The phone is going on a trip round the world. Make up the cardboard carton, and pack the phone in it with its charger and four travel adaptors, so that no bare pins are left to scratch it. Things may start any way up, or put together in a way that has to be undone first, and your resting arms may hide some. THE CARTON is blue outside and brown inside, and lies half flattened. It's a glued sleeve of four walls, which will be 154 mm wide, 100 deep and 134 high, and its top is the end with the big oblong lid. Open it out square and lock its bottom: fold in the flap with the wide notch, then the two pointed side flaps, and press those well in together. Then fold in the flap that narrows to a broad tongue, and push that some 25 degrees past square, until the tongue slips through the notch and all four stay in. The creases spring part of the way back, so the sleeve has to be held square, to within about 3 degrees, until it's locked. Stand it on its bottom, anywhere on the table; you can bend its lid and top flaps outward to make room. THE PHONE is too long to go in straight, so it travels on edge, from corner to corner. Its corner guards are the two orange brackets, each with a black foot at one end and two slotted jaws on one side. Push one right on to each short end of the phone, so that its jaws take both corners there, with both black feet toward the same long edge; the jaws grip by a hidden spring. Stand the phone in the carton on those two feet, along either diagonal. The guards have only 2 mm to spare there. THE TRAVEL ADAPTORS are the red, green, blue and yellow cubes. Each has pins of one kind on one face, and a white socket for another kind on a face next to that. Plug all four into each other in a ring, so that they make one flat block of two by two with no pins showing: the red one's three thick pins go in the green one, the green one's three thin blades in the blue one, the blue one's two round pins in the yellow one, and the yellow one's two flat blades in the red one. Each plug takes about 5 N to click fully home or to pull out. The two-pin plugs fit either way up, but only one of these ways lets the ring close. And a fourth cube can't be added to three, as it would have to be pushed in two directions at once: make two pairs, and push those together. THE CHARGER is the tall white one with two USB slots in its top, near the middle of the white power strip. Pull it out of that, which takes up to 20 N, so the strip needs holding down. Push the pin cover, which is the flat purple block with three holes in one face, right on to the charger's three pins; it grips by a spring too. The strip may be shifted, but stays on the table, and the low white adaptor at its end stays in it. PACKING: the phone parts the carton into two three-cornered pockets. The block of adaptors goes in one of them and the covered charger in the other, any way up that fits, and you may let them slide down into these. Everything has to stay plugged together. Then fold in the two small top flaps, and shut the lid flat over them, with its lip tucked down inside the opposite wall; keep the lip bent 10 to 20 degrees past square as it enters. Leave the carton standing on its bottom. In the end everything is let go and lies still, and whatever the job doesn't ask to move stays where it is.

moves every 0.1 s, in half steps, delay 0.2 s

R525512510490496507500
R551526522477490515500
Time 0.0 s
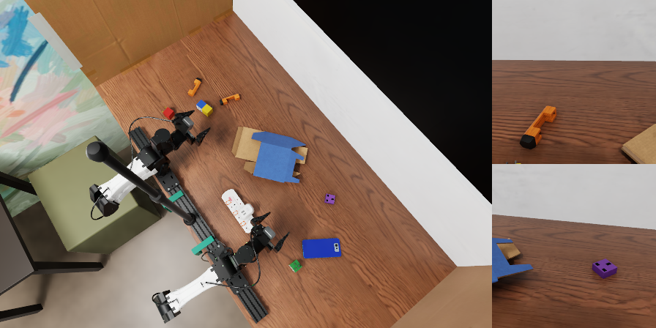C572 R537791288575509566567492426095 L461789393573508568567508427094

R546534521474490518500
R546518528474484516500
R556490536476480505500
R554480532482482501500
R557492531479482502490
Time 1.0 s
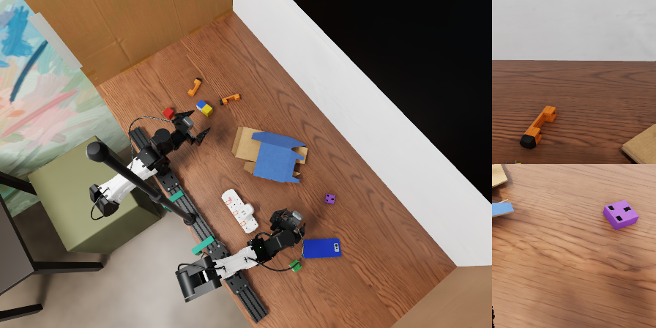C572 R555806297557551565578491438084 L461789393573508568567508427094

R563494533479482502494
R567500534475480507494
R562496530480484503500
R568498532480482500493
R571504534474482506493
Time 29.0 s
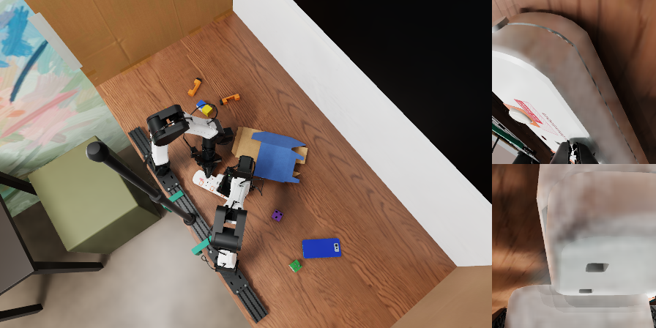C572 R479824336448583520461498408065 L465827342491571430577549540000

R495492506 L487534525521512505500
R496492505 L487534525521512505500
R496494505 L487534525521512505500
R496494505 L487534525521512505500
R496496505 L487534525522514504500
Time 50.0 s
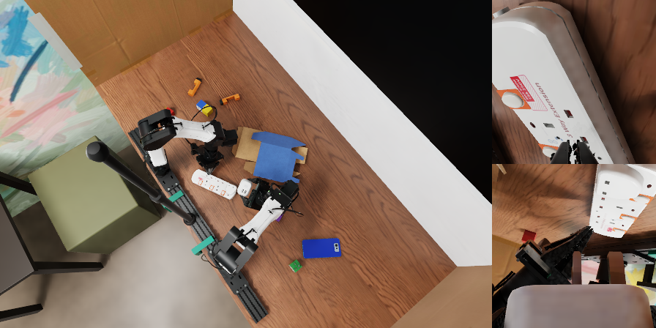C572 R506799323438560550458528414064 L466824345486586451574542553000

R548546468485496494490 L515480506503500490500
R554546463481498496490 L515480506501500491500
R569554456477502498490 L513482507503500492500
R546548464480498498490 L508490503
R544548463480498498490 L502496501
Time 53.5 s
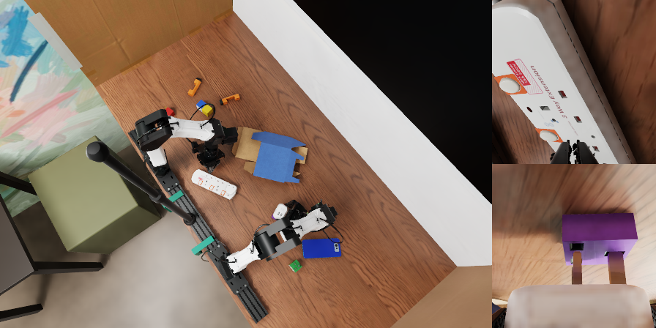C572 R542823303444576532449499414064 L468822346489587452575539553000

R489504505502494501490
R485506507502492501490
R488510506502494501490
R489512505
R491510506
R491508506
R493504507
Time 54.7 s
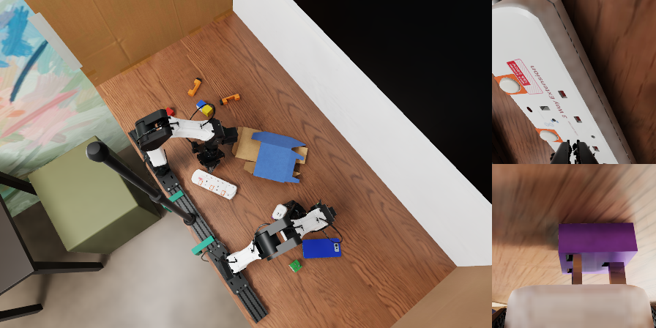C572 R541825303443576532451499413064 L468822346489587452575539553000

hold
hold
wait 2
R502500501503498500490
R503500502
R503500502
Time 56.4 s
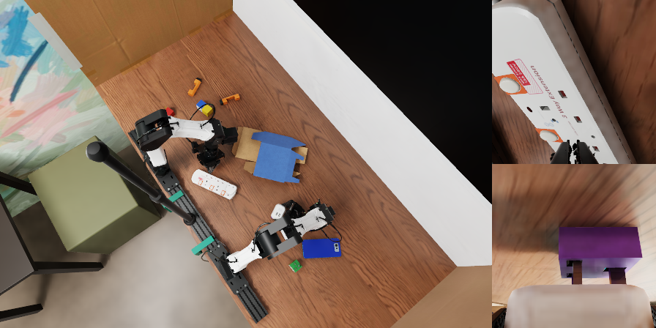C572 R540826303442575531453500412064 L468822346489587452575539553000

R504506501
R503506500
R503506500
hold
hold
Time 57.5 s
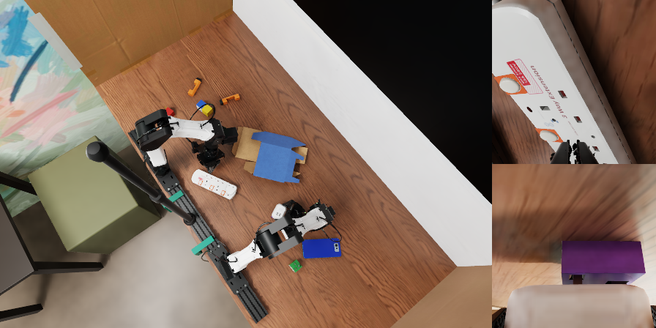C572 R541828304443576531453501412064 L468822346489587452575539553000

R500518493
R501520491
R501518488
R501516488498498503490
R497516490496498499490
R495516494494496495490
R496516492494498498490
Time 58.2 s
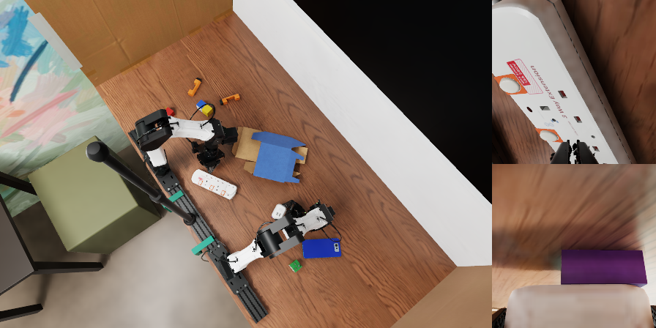C572 R541829304442575532453501412064 L468822346489587452575539553000

R499516487494500501490
R500510490
R497506493497500500490
R496502495
R496502495
R497504493
R499504494
R497504493
R499504494
R499504494
R497502493
R496502495
R496502495
R496502495
R496502495
R496502495
R496502495
R498502496
R494486495 L496496529506500499514
R492468494 L491490560510498500505
R492454494 L491486585515496496500
R495454496 L497492565512502494500
R479458488504498495490 L495492565515504493512
R458462472506496495490 L493490574516504495512
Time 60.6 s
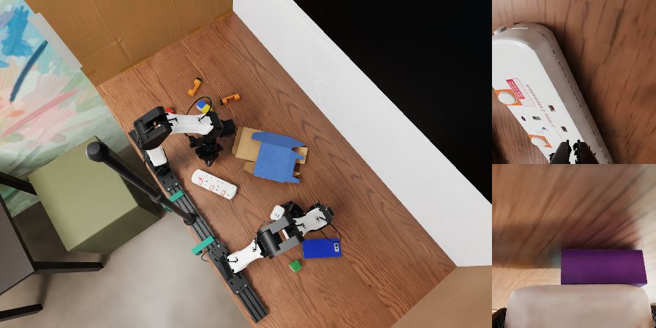C572 R539828302440575529453497412064 L466820354490589455572538558000

R442466461506494495490 L490488592518502496506
R468470477509494491490 L493492567515504496500
R470472476510494490490 L491494567514504498515
R462476470510494490490 L488494575516504499515
R446474458509494491490 L487492592518500499507
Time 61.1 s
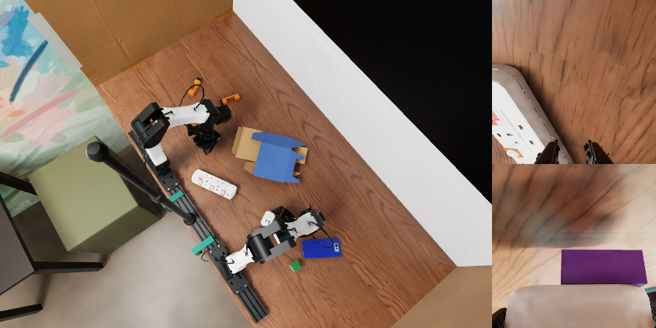C572 R529825296438574526456495410064 L465818367494592462572531563015

R472476474509496491490 L489498566513504502500
R485486484509496491490 L486502564512504504515
R487496488509496491490 L484502573512504504515
R480500483507496493490 L481500590515500503508
R491494491507498493490 L485502565510502503500
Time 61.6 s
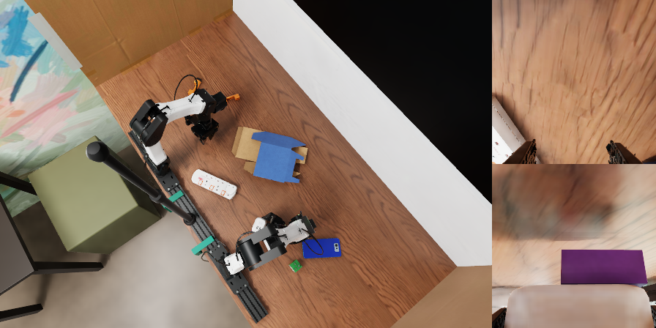C572 R519824289437574524460496409064 L464815381497596471571523567037

R504498501507498493490 L485504565509504504515
R511506505509500491490 L484504573512502504515
R510512507507500493490 L483504591515500503507
R508504506505500496490 L486506567510502503500
R508500506 L487508569510504503506
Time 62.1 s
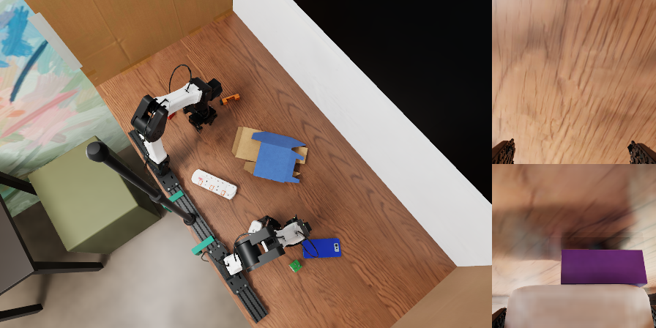C572 R516827286438575524462498408064 L461813395499598479569516571055

R506502505 L488508578513502502506
R505504506 L485506595516500502500
R504502505 L487508569512502504500
R504500505 L486512571512502504500
R504500505 L487516579512502504500
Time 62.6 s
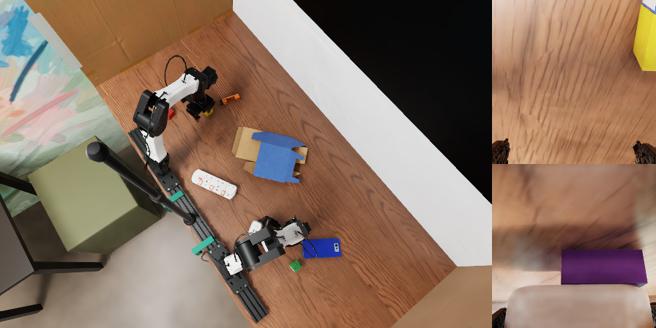C572 R516829286439576524462499408064 L459812409500599487567509574061

R504500505 L482518596515500503500
R504500505 L484518570512500504500
R504500505 L486530564512500504500
R504500505 L486540567512500504500
R505500504 L486540557509500504500
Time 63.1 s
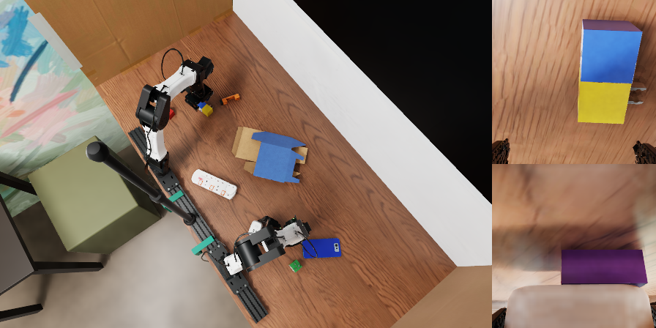C572 R516829287439575525462499408064 L457813423501600496565502576061

R505500504 L487530532503502507500
R505500504 L493518517
R505500504502500501526 L494514515
R505500504503500500526 L495514514
R505500504503500500521 L495514514
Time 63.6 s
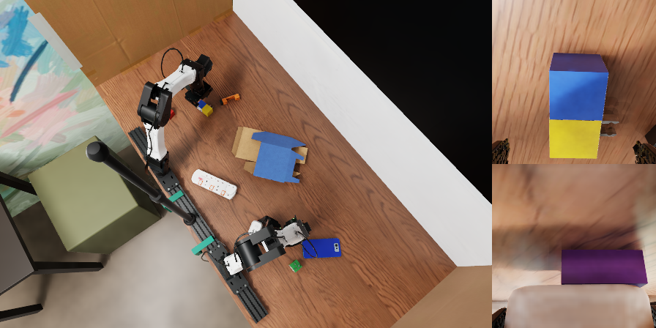C572 R516829287439575525462500408066 L456817429501600500564499577061

R506494505 L495514514
R506494505 L495512511
R506494505 L497506508
R520480497 L498502506
R530468492
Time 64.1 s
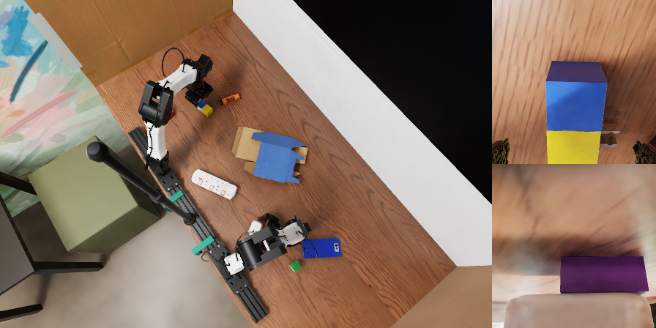C572 R516830287438575525462499407089 L456818430499600500565501576061

R534464490
R528470488501500496500
R517480490
R515482489
R514482491
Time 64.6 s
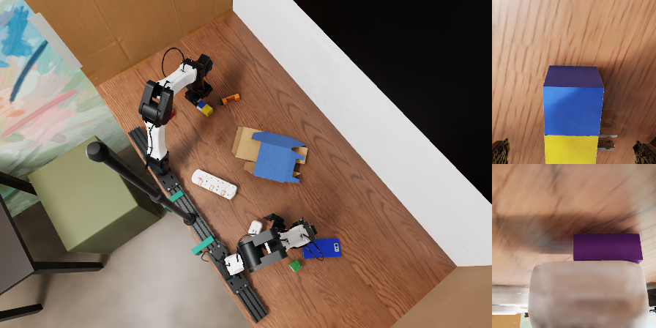C572 R521824286438574528460501408089 L455819430499600500565500576061

R515482489496496495500
R514482488496496495500
R514482488
R515482489
R513484489
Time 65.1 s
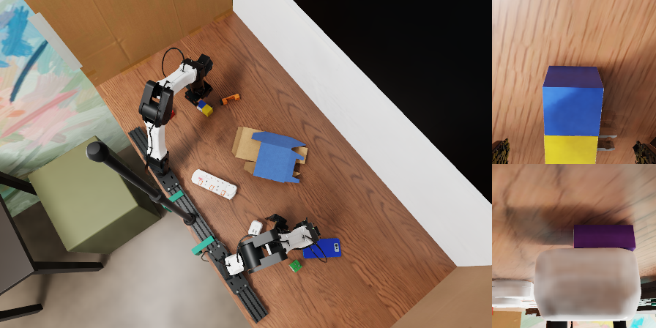C572 R523822285438574528460501408089 L455819431499600500565500576061

R509490491
R503492492
R503494492
R503494492
R503494492
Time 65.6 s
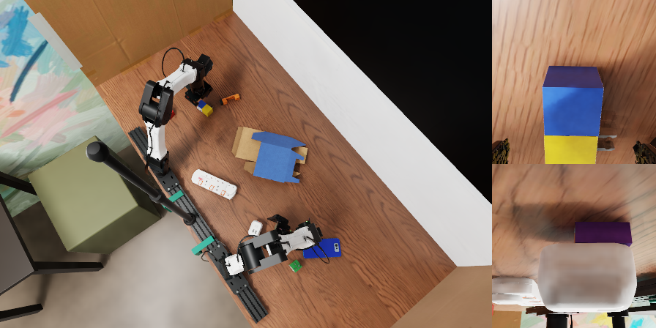C572 R524820285439574528460501408089 L455819431499600500565500576061

R504494495
R502496497
R501496498
hold
hold
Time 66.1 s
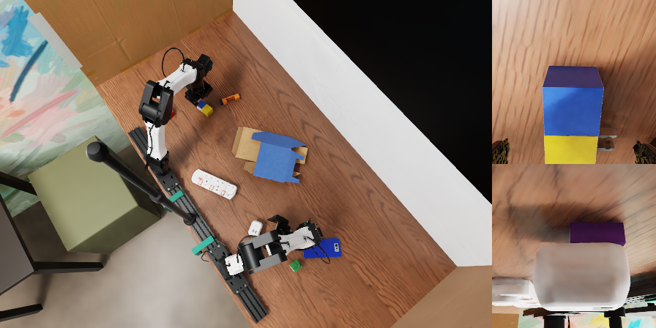C572 R524820284439575526461500408089 L455819431499600500565500576061

hold
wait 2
R498474506513502492500 L500526500
R496450512527500483500 L500552500498500499500
R487432525540500475500 L497566490494500501500
R474434536546498477500 L490572476488502503500
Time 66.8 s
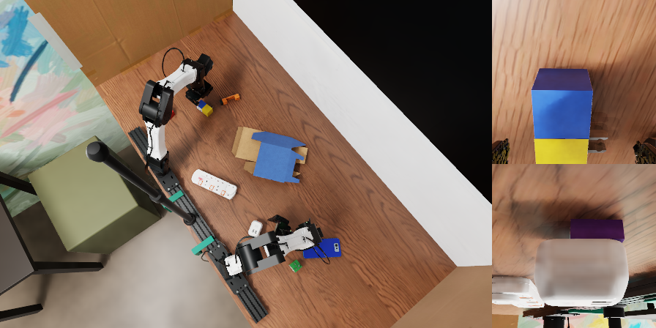C572 R525817284442577528461504408089 L456820433501600504565497576061

R461442543547498482495 L493558475490502503500
R458448551547498482495 L495548476492502501500
R455452559547498482493 L495532476492502501500
R455456566549498481500 L495522476492502501500
R450460570549498484494 L495514479493502503500
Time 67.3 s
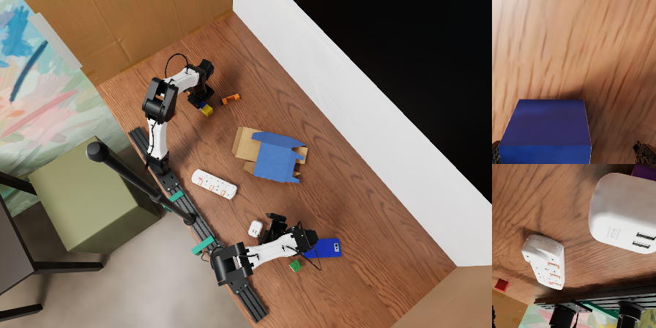C572 R522804289459577548466536413084 L456830433501600503565498576061

R447462570548498488500 L495514479493502503500
R442464569546500491494 L495514479493502503500
R441468568545500496495 L495514479493502503500
R436472565542500501493 L496510482494502501500
R434478561538500503495 L498506489
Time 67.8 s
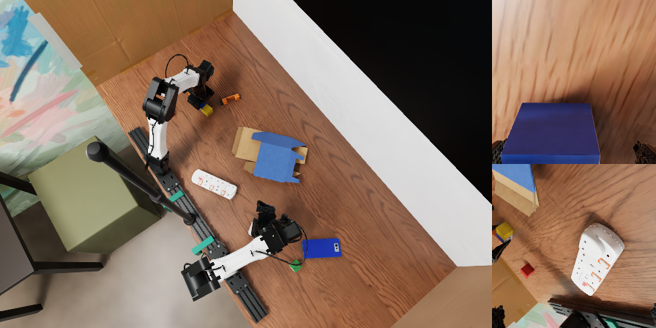C572 R516795302476566571485570430074 L456831432500600501565499576061

R433486558534500505494 L502502494
R436494555530502507500
R441506551527504507500 L501500498500500500460
R448514551524506505500 L501500498500500500460
R455520552522508501500 L501500498500500500460
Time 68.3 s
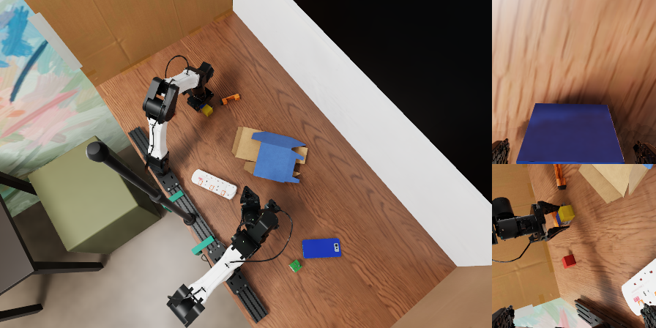C572 R505785317482540590505592460065 L455832431500600500566501575050

R463522555521510498500 L501500498500500500465
R467526555522512494500 L501500498500500500465
R469530559523512489500 L500500500500500500465
R471538558519512487500 L497472500
R471540558519512484500 L497444500
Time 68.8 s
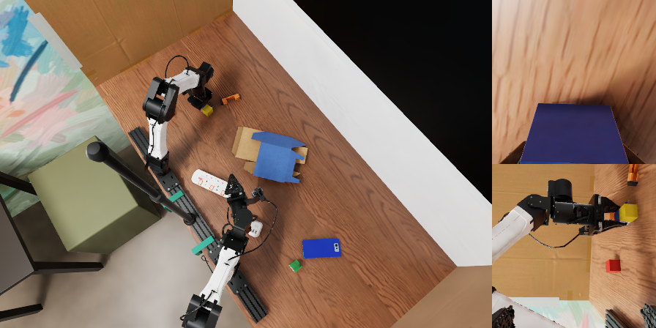C572 R494778328481514597516598489064 L456832431500600499566501575036

R484542535508512489500 L509422487504506498490
R497548518496512495500 L528404486513510492490
R503538502492508497500 L531410498518510489490
R498528499494504498500 L537418480517514487490
R494528498494500498500 L534432460514518488490
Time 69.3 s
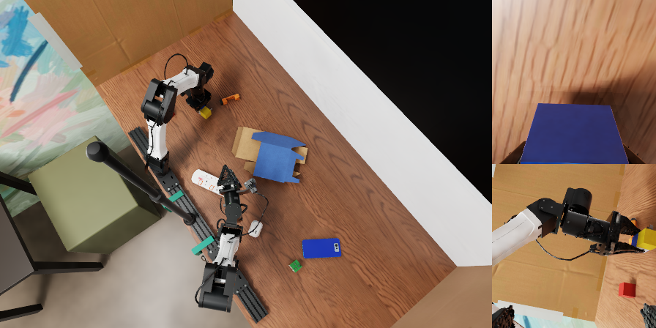C572 R489780339486499599524597504064 L455826425497600495567506574036

R492528497494500498500 L535436439511520488490
R492522497 L536436430509522487490
R495512496 L536438430509522487490
R498504499 L535440431508522489490
L525452456507514490490
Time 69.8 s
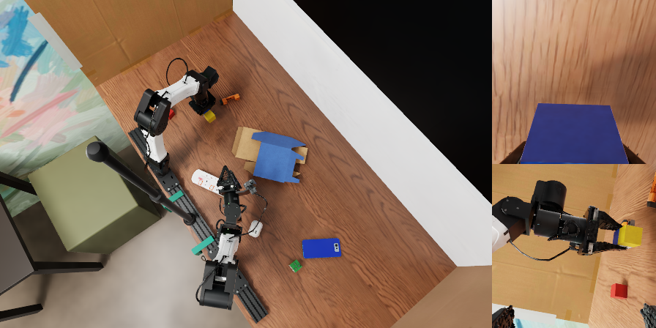C572 R489783338488502599525597502064 L462817415503600500576498564036

L523454455507512490490
L526452444505514489490
L529444432505518489490
L523452455508510489490
L523454455507510487490
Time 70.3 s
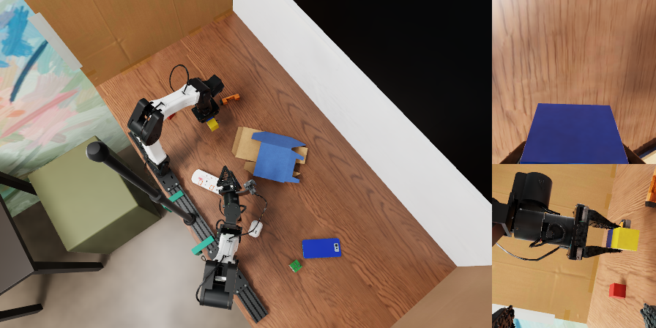C572 R489783338488502599525597501064 L466811404506600501584495555036

L524454443505512489490
L529448432505514489490
L521454454505508489490
L521456454505508489490
L524452446505510489490
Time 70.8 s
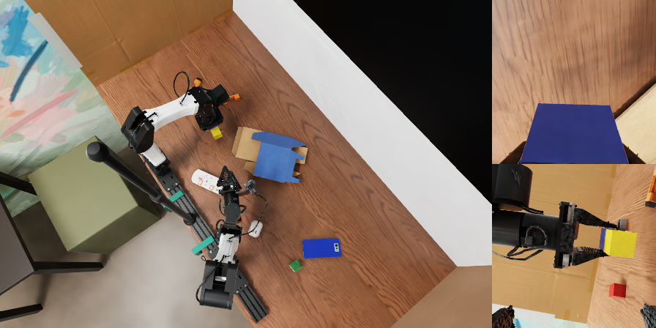C572 R489783338488502599525597501064 L473804390511599502591489541036

L529444432507514487490
L523448458508508486490
L527444460509506484490
L531440453509508484490
L539430439509514484490
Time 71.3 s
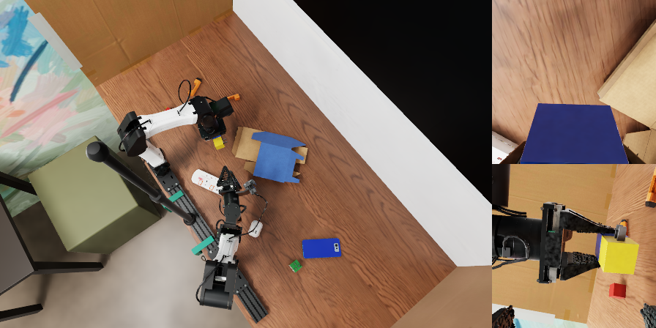C572 R489783338488502599525597501064 L476800378513599501594487531036

L531436463510506483490
L530440470509504481490
L525442469509504484490
L527440466509506484490
L527442470507504483490
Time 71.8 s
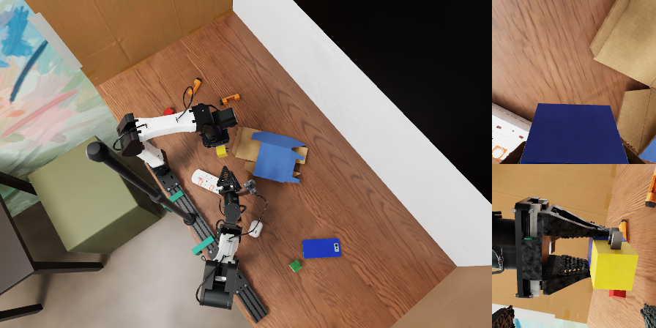C572 R489783338488502599525597501064 L481795367516599501597484520036

L522446479506502485490
L518450486506500485490
L517454487506500485490
L514456491507500487490
L516454492505500486490
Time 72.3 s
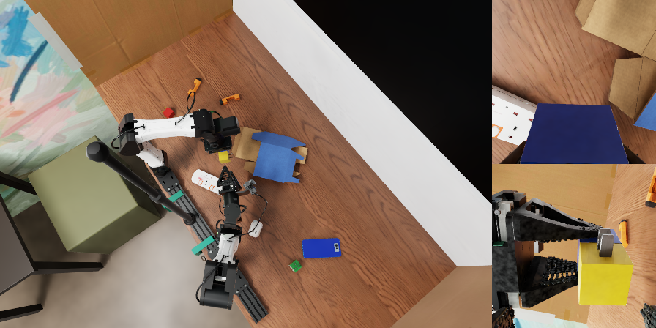C572 R489783338488502599525597501064 L484791360519598501597481514036

L516454492505500486490
L516458492505500486490
L515460493505500489490
L513462499505498489490
L510466503504496488490
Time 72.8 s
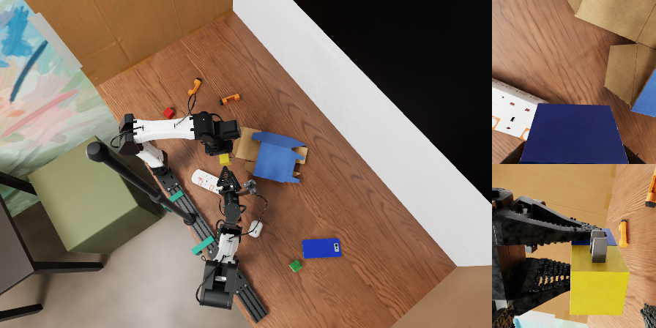C572 R489783338488502599525597501064 L486788357520598501597480510036

L508470506504496491490
L506472505504496491490
L508470506504496491490
L506472505504496491490
L506474505503496492490
L503480502502498494490
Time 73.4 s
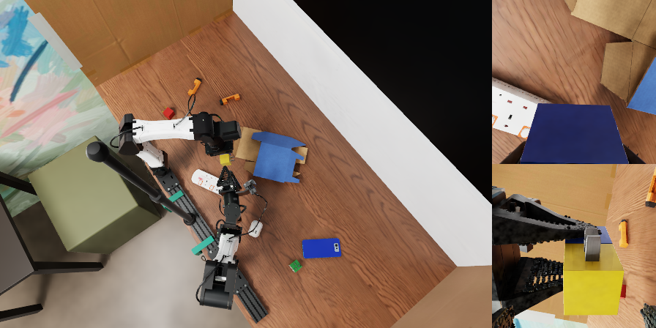C572 R489783338488502599525597501064 L486787357522598502597478510036

L502486501502500494490
L500492500
hold
hold
hold
